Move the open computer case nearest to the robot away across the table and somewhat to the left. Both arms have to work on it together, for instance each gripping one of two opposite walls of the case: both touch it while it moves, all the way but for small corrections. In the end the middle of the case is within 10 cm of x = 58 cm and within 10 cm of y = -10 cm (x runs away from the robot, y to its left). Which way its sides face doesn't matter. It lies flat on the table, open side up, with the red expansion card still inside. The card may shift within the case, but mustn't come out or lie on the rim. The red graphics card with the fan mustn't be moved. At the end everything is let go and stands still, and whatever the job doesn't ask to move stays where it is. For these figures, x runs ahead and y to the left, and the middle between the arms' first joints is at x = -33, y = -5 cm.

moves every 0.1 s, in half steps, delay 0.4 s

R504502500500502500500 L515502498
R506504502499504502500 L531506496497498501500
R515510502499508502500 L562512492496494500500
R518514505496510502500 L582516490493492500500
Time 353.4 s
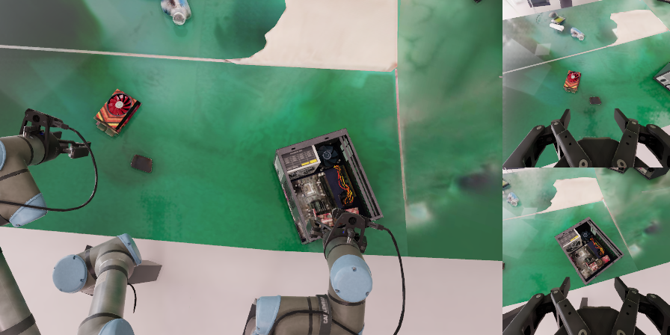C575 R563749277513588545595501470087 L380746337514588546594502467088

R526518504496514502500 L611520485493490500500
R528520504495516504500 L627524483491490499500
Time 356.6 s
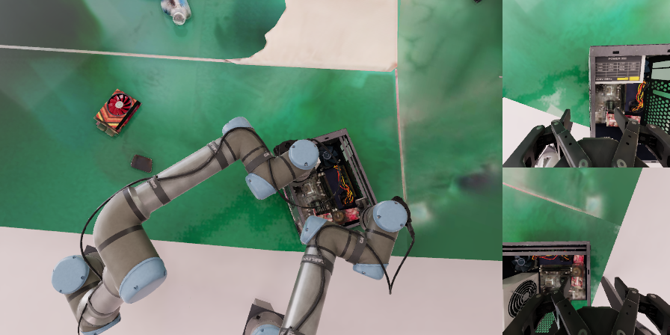C575 R600796283513599505531500405087 L539795316500600501595500531088

hold
hold
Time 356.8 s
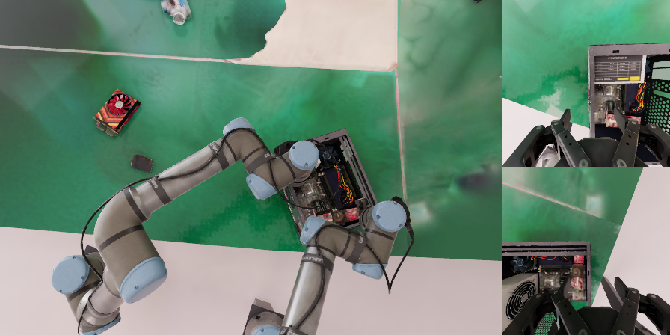C575 R600797283513599505531500405087 L540796316500600501595500531088

hold
hold
R502516501500500500461 L499518502500500500461
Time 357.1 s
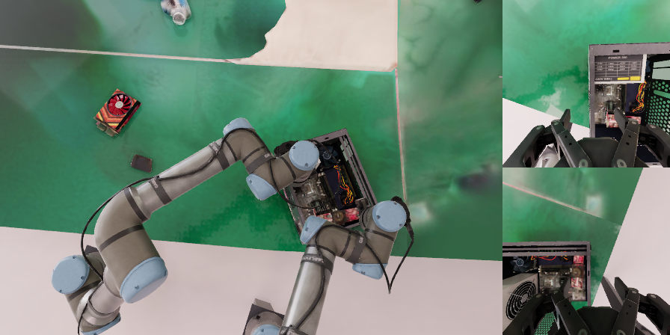C575 R600797283513599505531500405087 L540797316500600500595500531088

R504534505500500500461 L499534502500500500461
R507560504500500500461 L498558503500500500461
R510572504500500500478 L500568504500500500476
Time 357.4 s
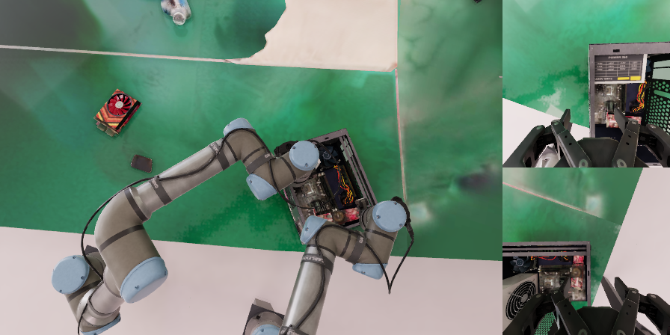C575 R600797283513599505531500405087 L540797316500600500595500531088

R509572501499500502494 L499570502500500500492
R508562503 L499560502
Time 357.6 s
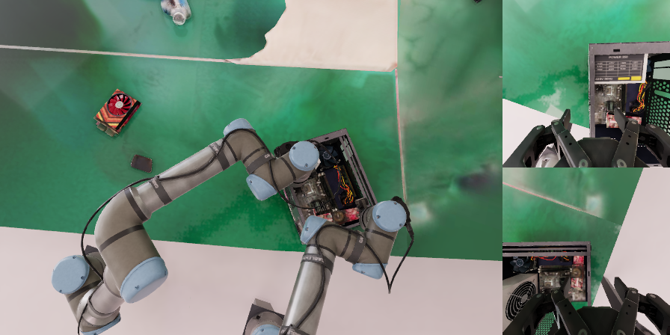C575 R600798283513599505531500405078 L540799316500600500595500531079

R504544500 L499542502
R504534500 L499532502
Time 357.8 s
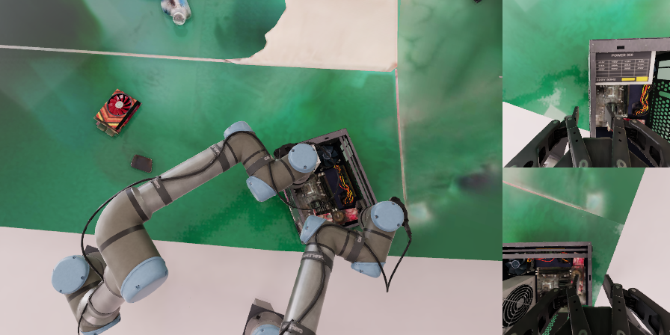C575 R601804284513599505531500405051 L540804316500600500595500531052

R501516498 L499516502
R500508500 L499506502
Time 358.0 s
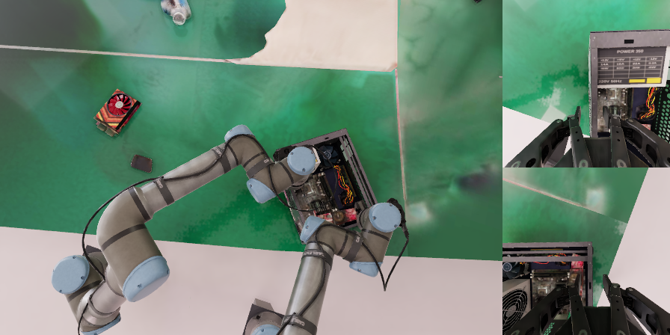C575 R602810284513599505531500405048 L540810316500600500595500531048

hold
hold
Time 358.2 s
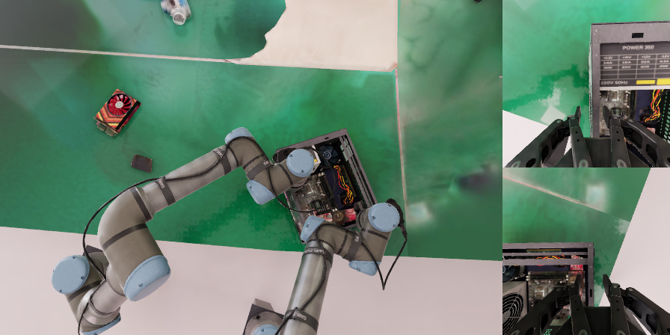C575 R602814284513599504531500405048 L540814316500600500595500531048

hold
R500500500498500499460 L501498503500500500460
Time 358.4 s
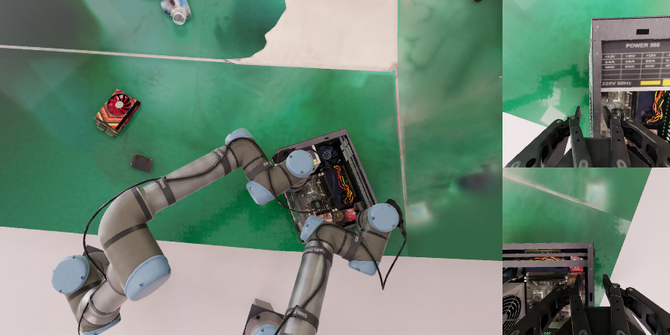C575 R603815284513599504531500405048 L540816316500600500595500531048

R500500500498500499460 L501500503500500500460
R500500500501500498460 L499500502500500500460
R500500500501500498470 L499500502500500500468
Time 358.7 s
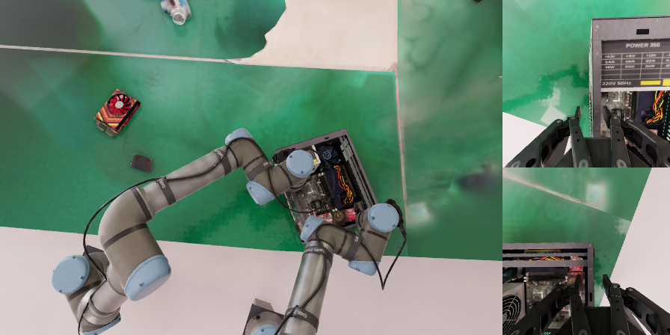C575 R602815284513599504531500405048 L540816316500600500595500531048

R500500500500500500485 L500500500500500500483
R501500498500500500493 L500498500500500500492
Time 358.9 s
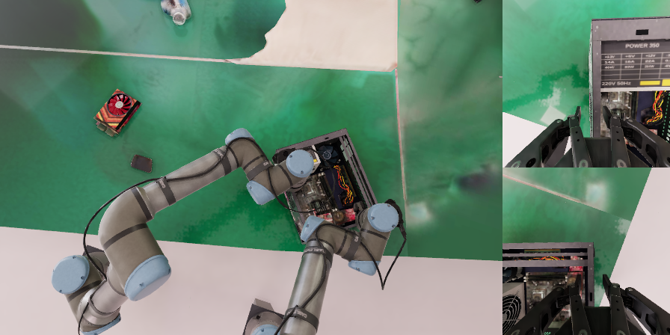C575 R602816284513599504531500405039 L540816316500600500595500531040

R501500498500500500495 L500498500500500500495
R503500499500500500495 L500498500500500500494
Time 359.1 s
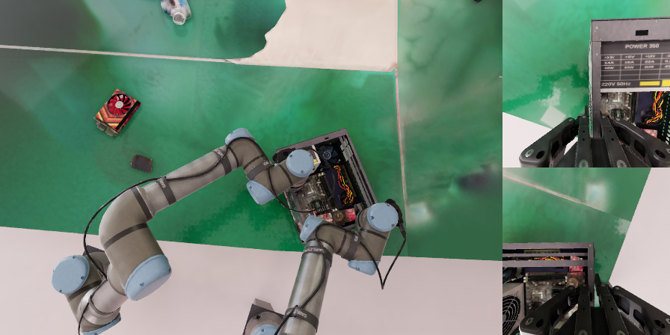C575 R602816284513599504531500405011 L540816316500600500595500531012

R503500499500500500495 L500500500500500500494
hold
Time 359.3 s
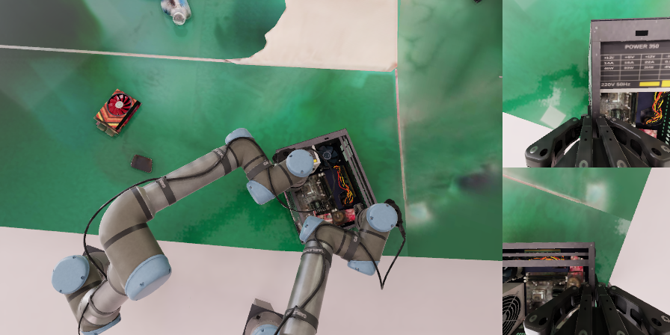C575 R602816284513599504531500405005 L540816316500600500595500531006

hold
hold
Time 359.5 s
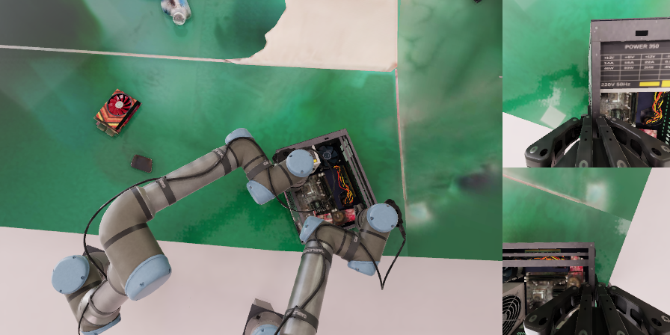C575 R602816284513599504531500405005 L540816316500600500595500531006

hold
hold
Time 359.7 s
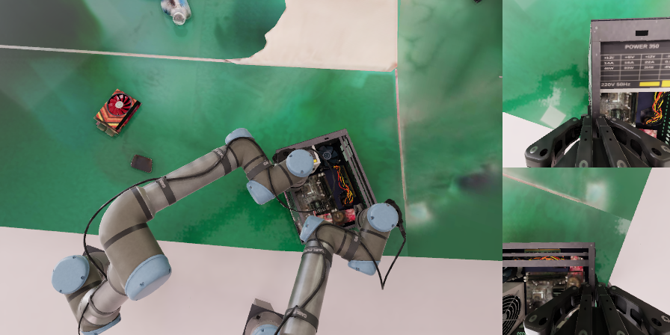C575 R602816284513599504531500405005 L540816316500600500595500531006

hold
hold
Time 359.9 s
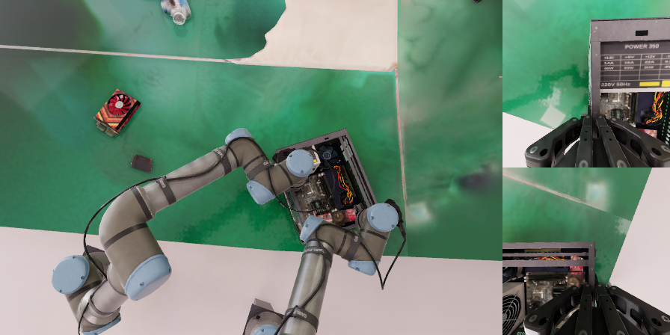C575 R602816284513599504531500405005 L540816316500600500595500531006

hold
R502498501 L499496502
R503494502 L501492503499500502494
R505488503497500501495 L503486507
R507484507 L506480509496500502494
R508482510496500502495 L507476511
R508482510 L507476511496500502494
R506484513496500502495 L503478514
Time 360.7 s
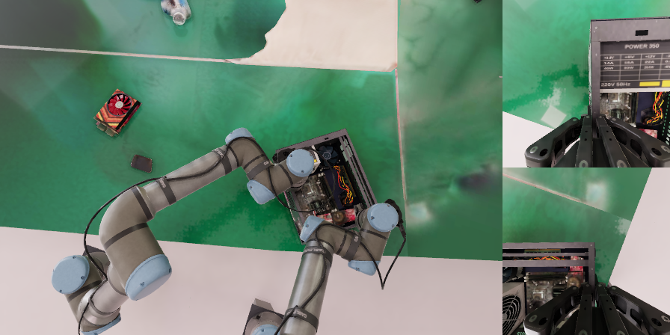C575 R602815284513599504531500405005 L540816316499600500595501531006

R505486515 L503480514496498502494
R503492518 L498486515
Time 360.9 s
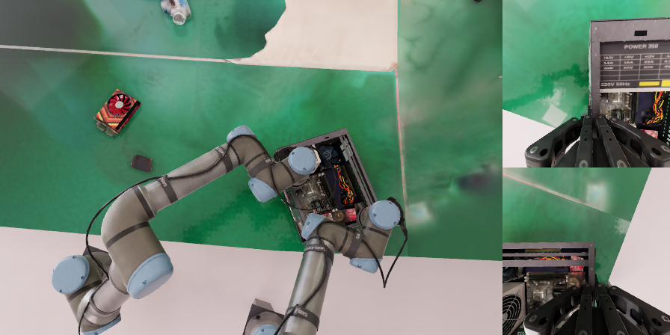C575 R602814285512599503531499405005 L540814317499600499595502531006

R499496521 L494490517
R494498525500498500495 L490496520501498498494
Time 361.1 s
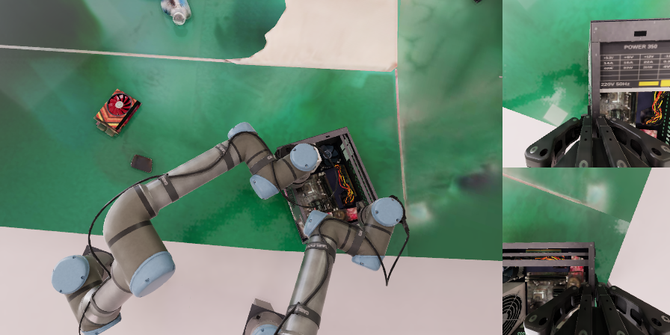C575 R603812286511599502531498405005 L541812318498600497595503530006

R493498529500496500495 L488494523
R490498534 L486490526501496498494
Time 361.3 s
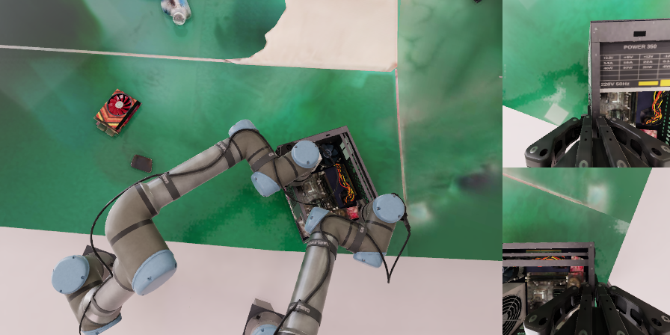C575 R603811287511599501531497405005 L541811319497600496595504531006

R490498539500496500495 L483486530501496498494
R488498542501496498495 L481488533501494498494
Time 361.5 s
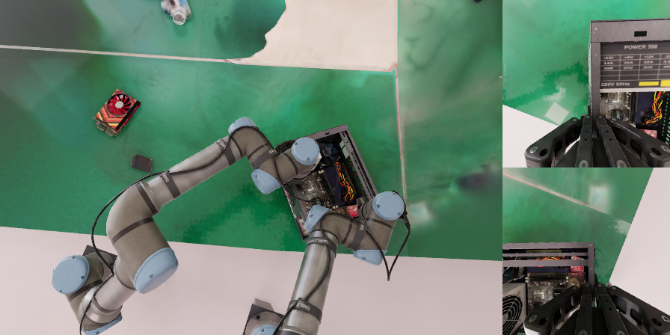C575 R603811289510599500531497405005 L540811320497600496595505531006

R488498545501494498495 L480488535501494498494
R485498550501494498495 L478488538503494499494
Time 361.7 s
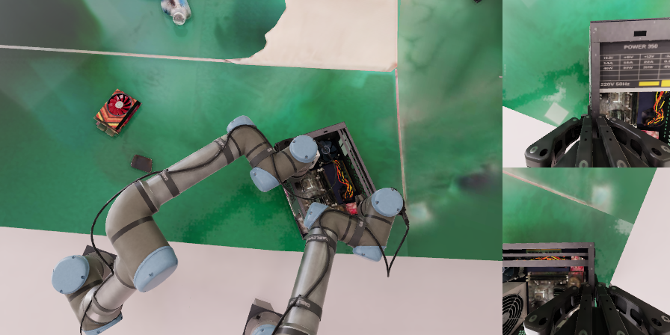C575 R602811291510599500532497405005 L539812322497600495595504532006

R486498552500494500495 L477486540503494499494
R484498556500494500495 L476488542503494499494
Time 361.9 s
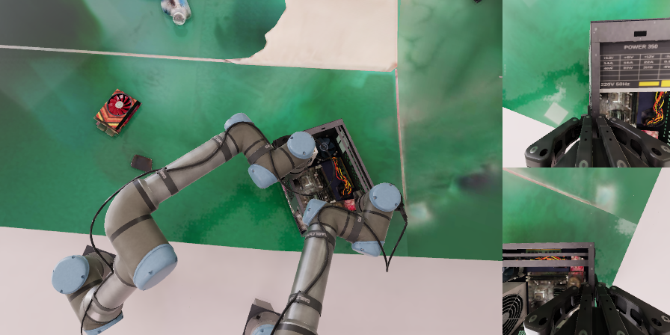C575 R601811295510599500533497406005 L537812325497600495594504533006

R484500556500494500495 L476488542501494498494
R481498559501494498495 L474488545501494498494
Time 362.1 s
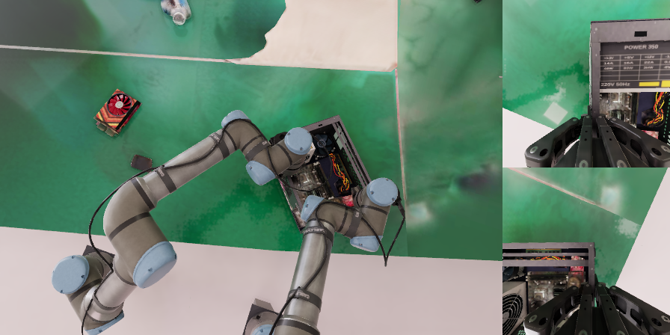C575 R600811299510599501535497406005 L536812328497600495594505535006

R480498561501494498495 L474486545501494498494
R482498562501494498495 L473486547501492498494
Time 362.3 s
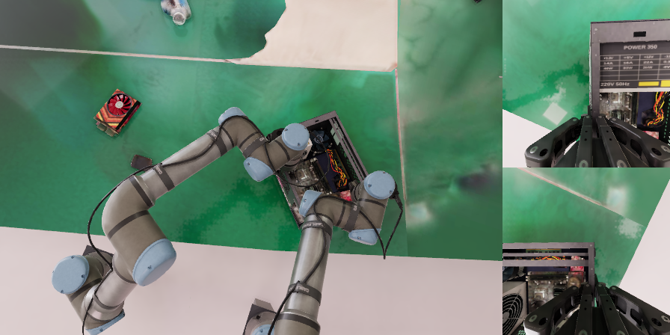C575 R598811304510599501537497407005 L534812331497600496593505537006

R482500562500494500495 L474486545501492498494
R480500561500494500495 L474488545501494498494
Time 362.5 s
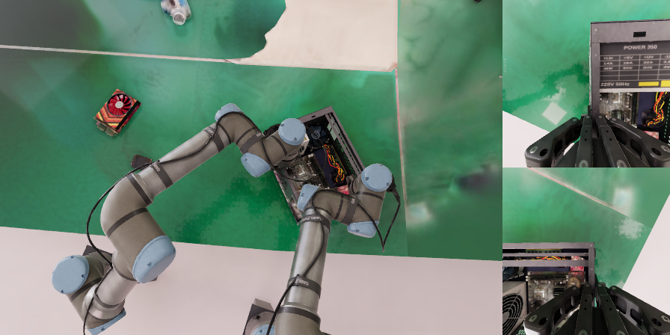C575 R597811307510599501538497408005 L532812334497600496592505538006

R480498561500494500495 L474488548501494498494
R480498561503492499495 L474488548501494498494
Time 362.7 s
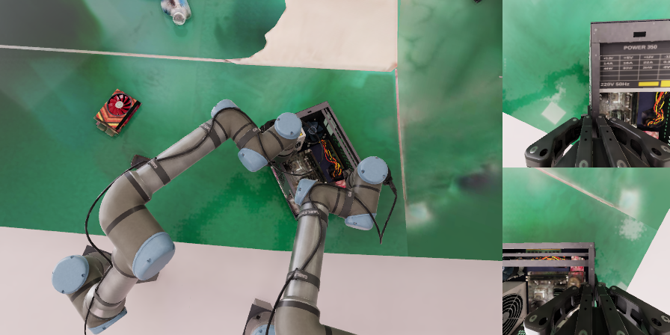C575 R594811314511599501541497409005 L529812339497600495591505540006

R482498562503492499495 L474488548501492498494
R479500563500492500495 L474492545501492498494
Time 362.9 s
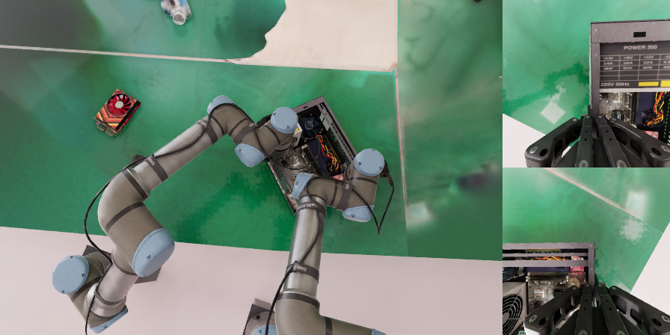C575 R593811320510599501542497409005 L526812343497600495590505543006

R481498564 L474492548503494499494
R479498563500494500495 L474494548503494499494
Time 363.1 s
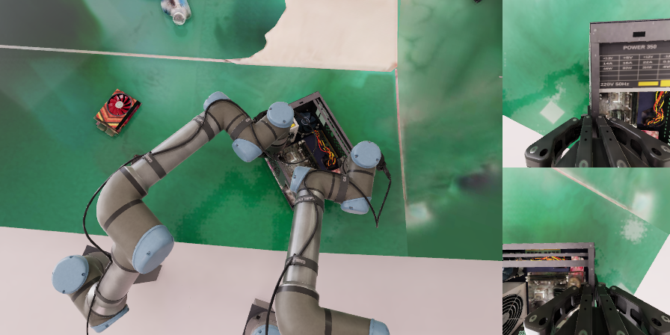C575 R591811325510599501544497410005 L524811347497600495590504544006

R480500561501494498495 L476494549502494501494
R479500563501492498495 L474494548500492500494
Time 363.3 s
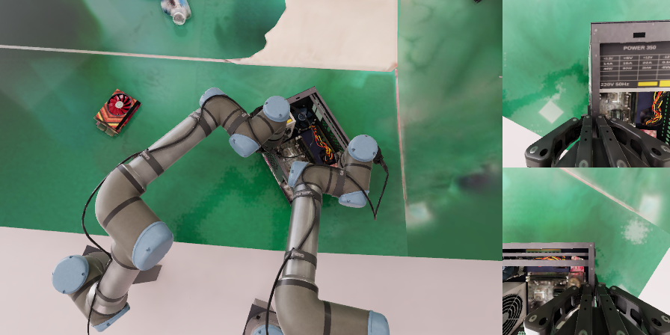C575 R589811330510599502547497412005 L522811351498600495589504546006

R479500563500494500495 L476494549500492500494
R479498563502494501495 L476494546501492498494
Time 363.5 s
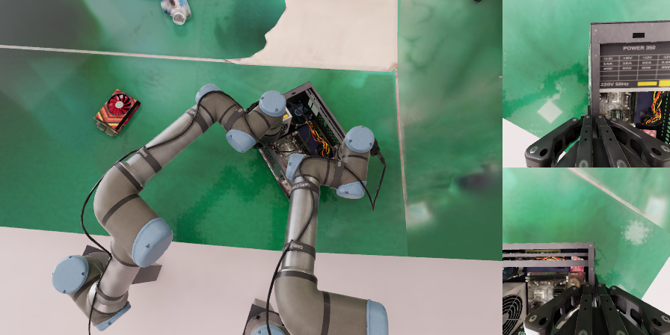C575 R587811336510599502548497412005 L519810355498600496588504548006

R479498563502494501495 L476494546501494498494
R479498563501492498495 L476494546501494498494
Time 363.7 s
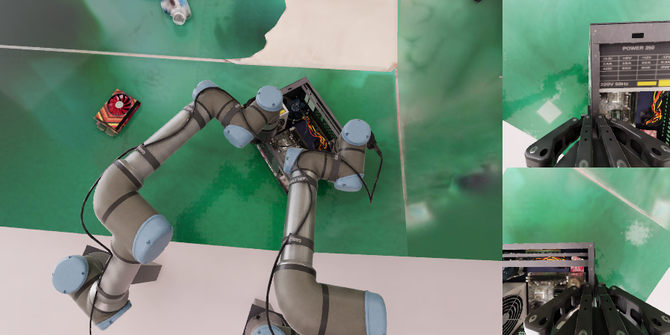C575 R585811341510599502550497413005 L517810360498600496587504550006

R478500564501492498495 L474494548500494500494
R479500563500492500495 L476494546500492500494
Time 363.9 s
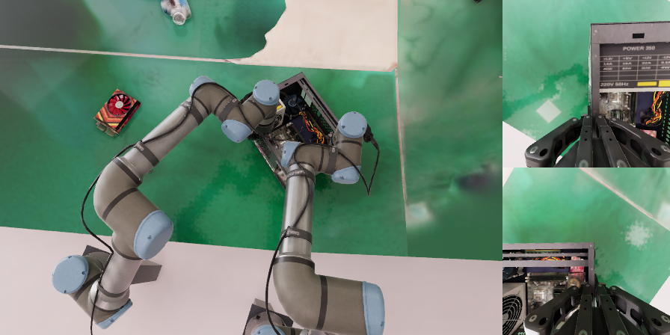C575 R583811346510599502551497414005 L515810363498600495586504551006

R478500562500494500495 L476494546500494500494
R478498562500494500495 L476494546501494498494
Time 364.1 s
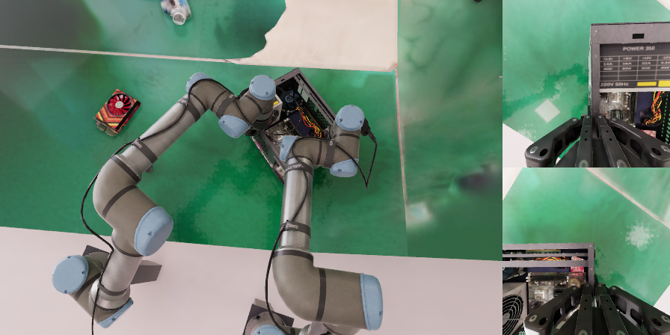C575 R581811353510599503553497415005 L512810368498600495584504554006

R476498563501494498495 L476494549501494498494
R478500564500492500495 L477494547503492499494
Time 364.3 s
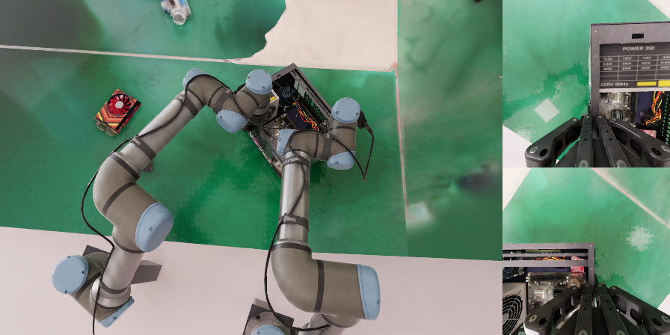C575 R579811358510599503555497417005 L510810372498600495583504555006

R478500564500492500495 L477494547502492501494
R476500563500494500495 L476494546500492500494
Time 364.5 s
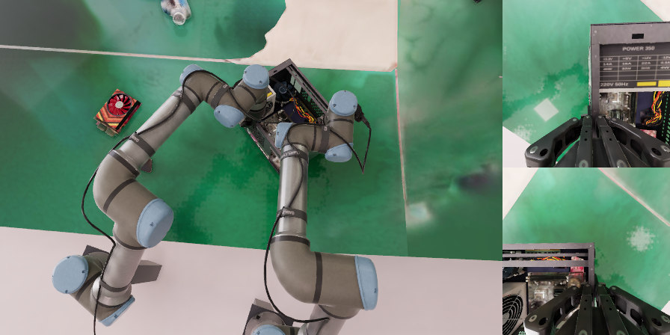C575 R577811364510599503557497418005 L508810376498600495582504557006

R476498563503494499495 L474494548500494500494
R476498563503494499495 L477494547501494498494
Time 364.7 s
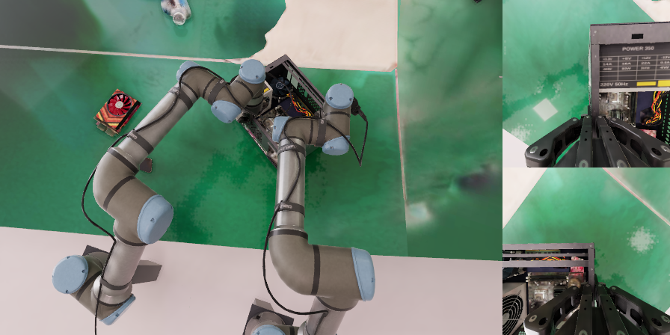C575 R575811369510599503559497419005 L505810380498600495581504559006

R478500562500492500495 L478494545501494498494
R476500563500494500495 L477494547501492498494
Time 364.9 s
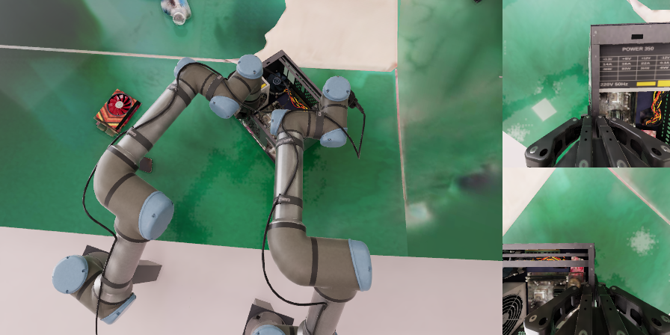C575 R573811375510599503561497421005 L503810384498600495579504561006

R476500563500494500495 L476494546501494498494
R477502559502494501495 L478494543502494501494
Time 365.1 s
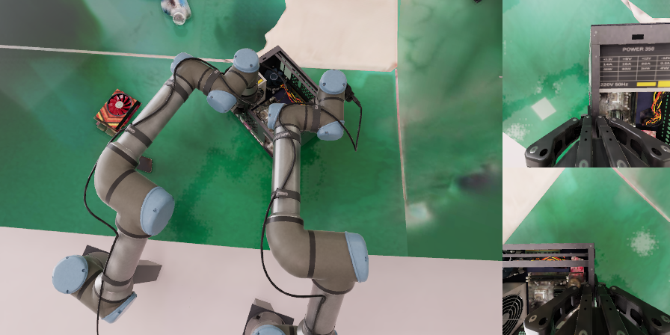C575 R571811381510599504562497422005 L501810388498600495578505562006

R478502553500494500495 L480496539502494501494
R481506540503494499495 L483502530503494499494
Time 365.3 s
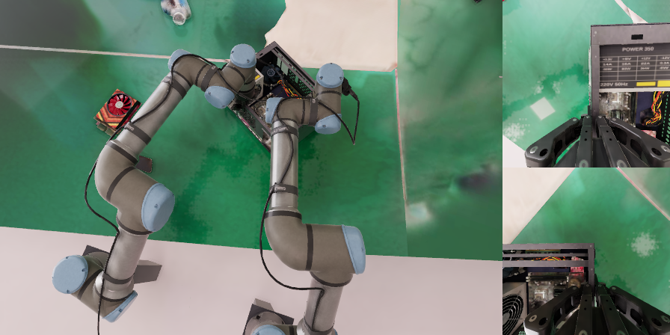C575 R569810386510599504564497423005 L499810393499600495577504564006

R484510533 L484508521
R489516517506496499495 L490512508506498499494
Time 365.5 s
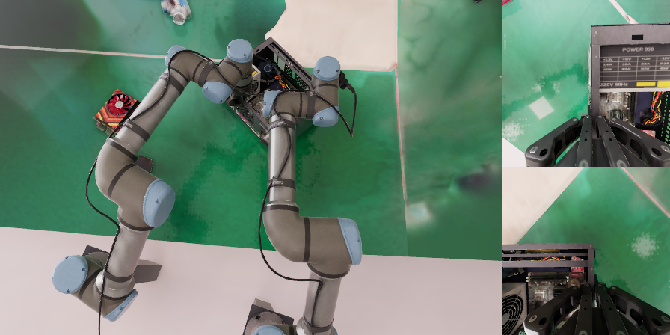C575 R567811392510599504565497424005 L496810397499600495576504565006

R492518509506498499495 L493508503507498497494
R494518498506498499495 L496510495507498497494
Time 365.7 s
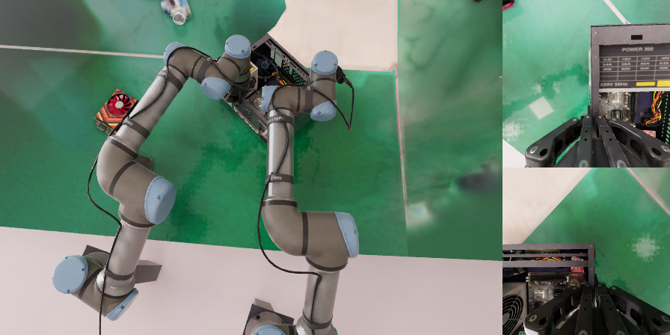C575 R565811396509599504566497425005 L494810400498600495574504567006

R497508498506500499495 L499508494506500499494
L498504496
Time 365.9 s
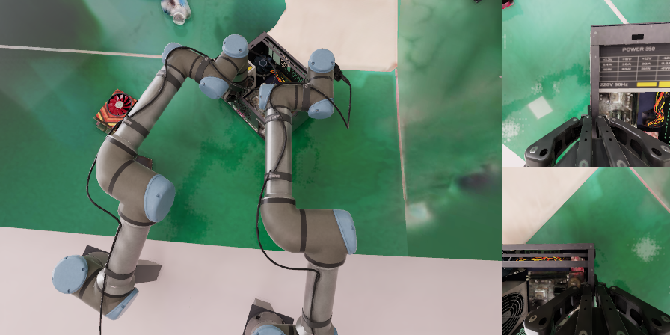C575 R564812398510599505567498426005 L493812401499600496574504567006

L498502496
L499502497
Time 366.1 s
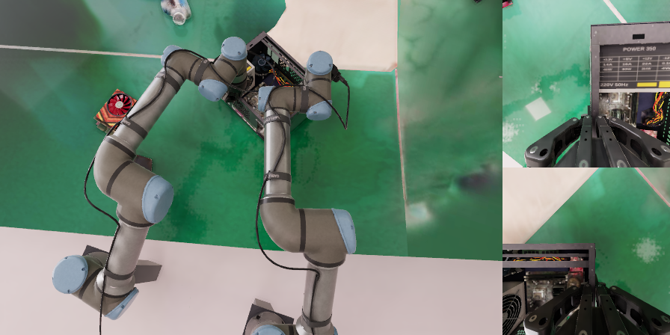C575 R563815399510599507568498427005 L492814402499600498573502568006

L499502497
L499502497
